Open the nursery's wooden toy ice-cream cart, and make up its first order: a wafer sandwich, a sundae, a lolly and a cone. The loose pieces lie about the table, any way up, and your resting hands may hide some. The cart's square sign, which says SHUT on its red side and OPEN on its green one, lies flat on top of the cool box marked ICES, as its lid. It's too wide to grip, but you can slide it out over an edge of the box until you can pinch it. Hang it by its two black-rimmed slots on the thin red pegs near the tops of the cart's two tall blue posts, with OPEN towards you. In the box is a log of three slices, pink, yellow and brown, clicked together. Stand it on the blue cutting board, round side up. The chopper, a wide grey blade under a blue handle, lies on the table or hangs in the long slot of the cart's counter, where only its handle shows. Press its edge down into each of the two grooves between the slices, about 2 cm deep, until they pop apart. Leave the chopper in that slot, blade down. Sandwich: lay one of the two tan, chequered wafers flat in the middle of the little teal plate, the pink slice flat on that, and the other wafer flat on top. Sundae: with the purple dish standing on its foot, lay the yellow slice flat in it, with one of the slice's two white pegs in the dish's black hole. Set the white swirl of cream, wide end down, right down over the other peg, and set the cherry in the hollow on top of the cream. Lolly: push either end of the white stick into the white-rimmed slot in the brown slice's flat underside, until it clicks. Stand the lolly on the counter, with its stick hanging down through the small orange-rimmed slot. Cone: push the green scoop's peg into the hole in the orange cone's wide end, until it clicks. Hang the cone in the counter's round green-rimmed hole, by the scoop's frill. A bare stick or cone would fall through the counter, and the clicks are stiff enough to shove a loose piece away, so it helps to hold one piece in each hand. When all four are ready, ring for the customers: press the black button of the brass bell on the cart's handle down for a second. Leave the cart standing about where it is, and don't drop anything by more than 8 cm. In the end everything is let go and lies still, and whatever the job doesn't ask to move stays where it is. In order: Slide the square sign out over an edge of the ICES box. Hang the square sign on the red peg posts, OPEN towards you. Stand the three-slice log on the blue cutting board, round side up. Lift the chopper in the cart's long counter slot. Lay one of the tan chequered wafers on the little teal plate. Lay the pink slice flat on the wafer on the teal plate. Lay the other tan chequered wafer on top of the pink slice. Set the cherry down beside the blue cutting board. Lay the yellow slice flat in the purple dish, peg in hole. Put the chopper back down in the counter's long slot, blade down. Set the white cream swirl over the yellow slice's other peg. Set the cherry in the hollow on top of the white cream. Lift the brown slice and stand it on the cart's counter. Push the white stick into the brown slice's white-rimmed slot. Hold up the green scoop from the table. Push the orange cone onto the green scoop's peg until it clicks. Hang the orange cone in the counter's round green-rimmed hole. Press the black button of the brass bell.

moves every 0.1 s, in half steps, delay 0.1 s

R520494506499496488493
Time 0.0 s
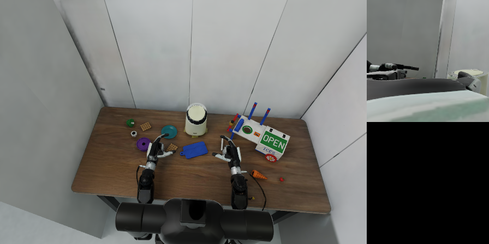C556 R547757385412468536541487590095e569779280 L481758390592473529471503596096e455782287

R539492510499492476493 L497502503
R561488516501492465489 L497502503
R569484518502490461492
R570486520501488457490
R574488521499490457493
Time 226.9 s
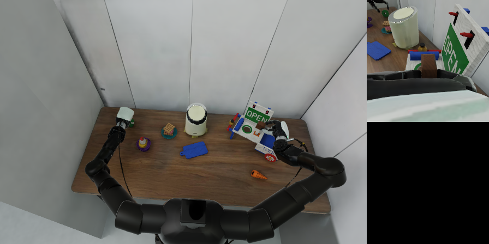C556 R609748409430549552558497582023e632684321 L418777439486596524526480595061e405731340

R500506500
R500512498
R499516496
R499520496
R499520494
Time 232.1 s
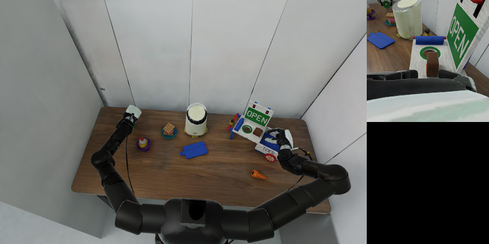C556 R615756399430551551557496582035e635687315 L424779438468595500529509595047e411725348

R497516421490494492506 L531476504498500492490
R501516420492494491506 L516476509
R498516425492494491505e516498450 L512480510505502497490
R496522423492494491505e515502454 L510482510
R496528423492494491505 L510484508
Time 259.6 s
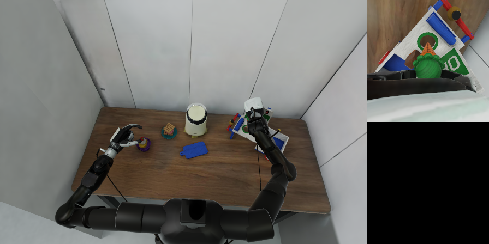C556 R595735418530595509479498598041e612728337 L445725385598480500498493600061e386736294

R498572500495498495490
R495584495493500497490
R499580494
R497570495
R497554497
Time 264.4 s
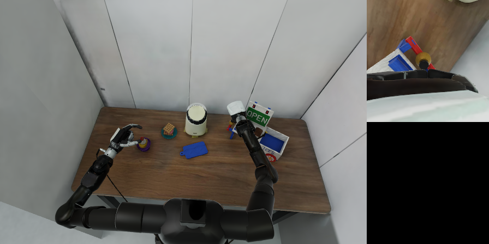C556 R575757431512598517459489591000e598742339 L445725385598480500498493600062e386736294

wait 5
R500514500
R500526502
R502532500
R503530497
R505526497
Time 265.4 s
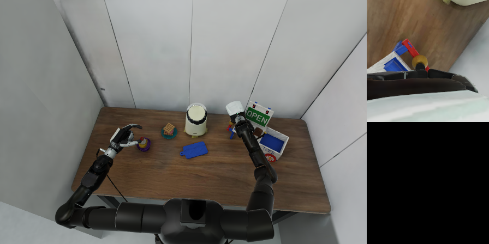C556 R573759432510598518458487590000e597742339 L445725385598480500498493600062e386736294

R504522499
R506520499
R506520499
R506522499
R505524497
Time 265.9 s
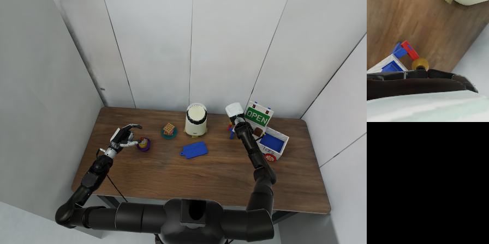C556 R573762432510598519458487590000e597744338 L445725385598480500498493600062e386736294

R505520497
R505516497
R505514497
R505514495
R505514495
R505514495
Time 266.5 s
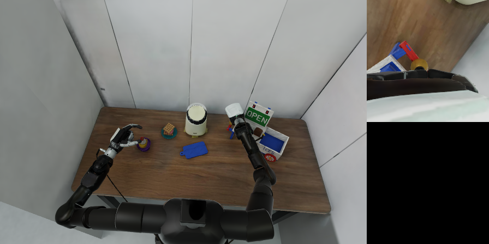C556 R573763433510598520458486590000e597744338 L445725385598480500498493600062e386736294

R505512495
R505512495
R505512495
R503512497
R503510497
R503510497
R503510497
R503510497
R503510497
R503510497
R503510497
R503510497
R503510497
R503510497
R503510497
R503510497
R503510497
R505476495
R507442492
R506422472498500502514
R506408460505496505508
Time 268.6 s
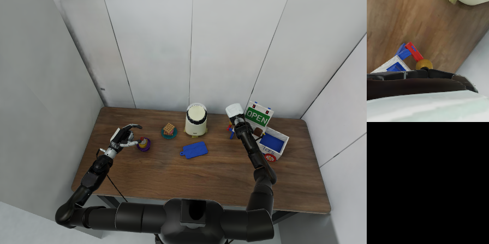C556 R574761430511598514459492591001e598744338 L445725385598480500498493600062e386736294

R507422447508494509527
R511444438508494510526
R516460431506494511516
R512468452508496509505
R519470455508496507509
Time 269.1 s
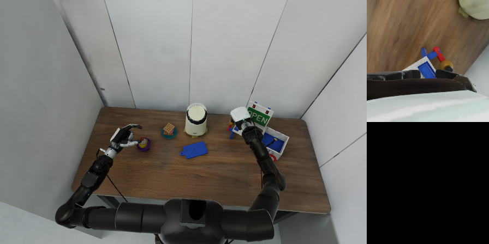C556 R576752415505599514456490589024e607744331 L445725385598480500498493600062e386736294

R521470444506496509509
R531470432506496509506
R523472454508498507500e548486457
R530476457507498505511e551482452
R534478448506496507511
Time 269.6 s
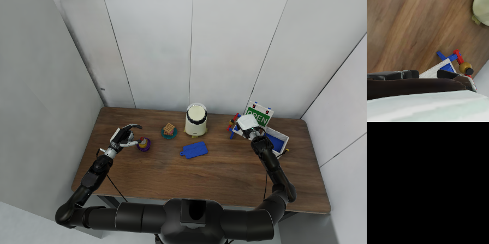C556 R581751402497599513455487588032e616745319 L445725385598480500498493600062e386736294

R540478438508494507507
R532478460507498503500
R532480458507498503513
R532480448506494507513
R540476438508494507509
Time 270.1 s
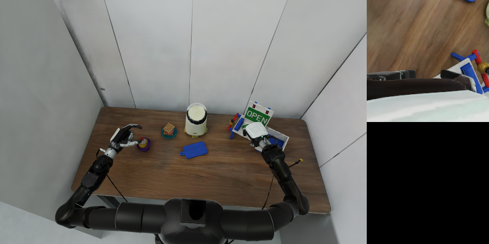C556 R588751390491599513454485587044e625743306 L445725385598480500498493600062e386736294

R536482458506498501500
R534484458506498501513
R529482453505496505513
R531480453507496505508
R531482461507498503500
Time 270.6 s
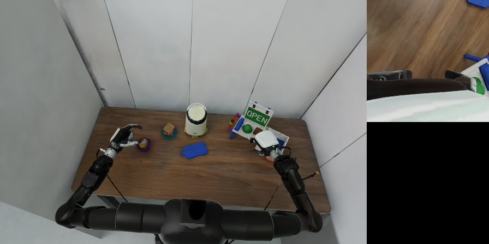C556 R597751378486598513453482586056e631741290 L445725385598480500498493600062e386736294

R517484474504496501500
R512482481504496501509e514478470
R511480485506496501509
R511480485506498499507
R508482488506498501500
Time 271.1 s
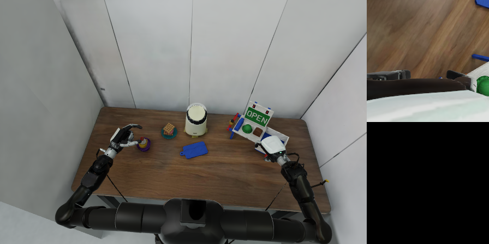C556 R602751371484598512452482586062e634738280 L445725385598480500498493600062e386736294

R504480491506496501500
R503480493506496501500
R505480493506496501500
R505480493506496501500e510478481
R502480498506498501500e510480490
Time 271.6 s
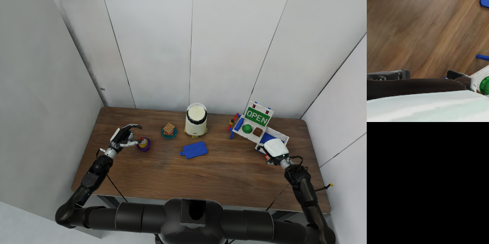C556 R604751367483598512452481586063e635736276 L445725385598480500498493600062e386736294

R498482502506498499500
R495482507506498501500
R493480508508498500500
R493480508508498500500
R491480508506498501500
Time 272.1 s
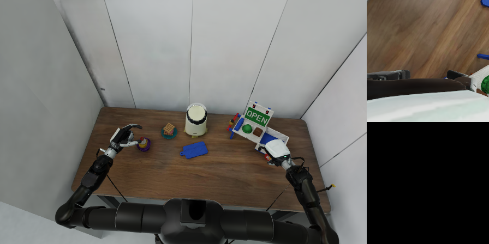C556 R605751367483598512452481586063e635734274 L445725385598480500498493600062e386736294

R495484505
R497488505
R498492502
R498496502
hold
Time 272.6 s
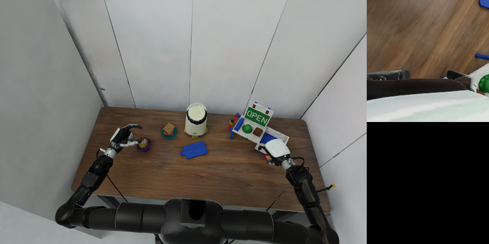C556 R604750367483598513452480585063e635734274 L445725385598480500498493600062e386736294

hold
hold
hold
hold
hold
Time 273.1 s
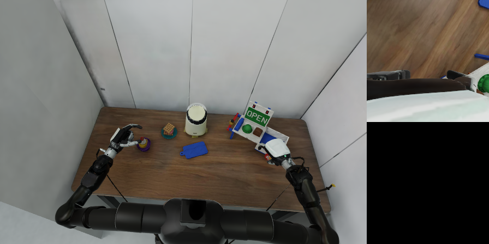C556 R604749367483598514452480585063e635734274 L445725385598480500498493600062e386736294

hold
hold
hold
hold
hold
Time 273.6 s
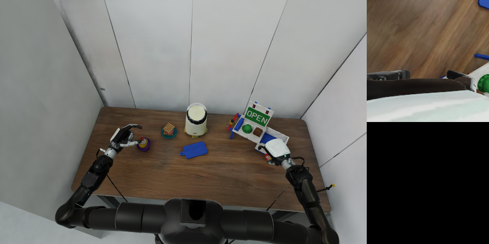C556 R604749367483598514452480585063e635734274 L445725385598480500498493600062e386736294

hold
hold
hold
hold
hold
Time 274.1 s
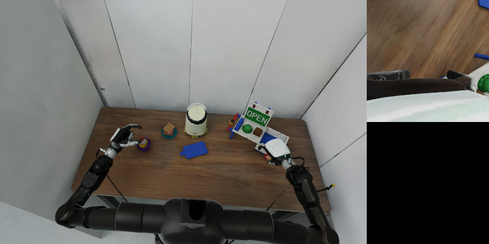C556 R604749367483598514452480585063e635734274 L445725385598480500498493600062e386736294

done
